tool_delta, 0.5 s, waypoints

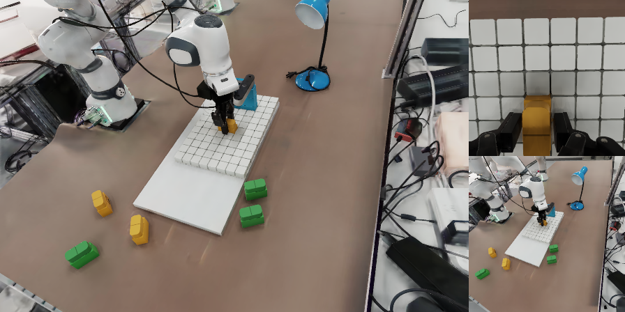R -104 663 715, 0 100 -1, -38 0 -92, 36. Camera 722, -9 75 65, 99 12 0

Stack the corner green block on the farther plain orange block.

R498508440499498500526
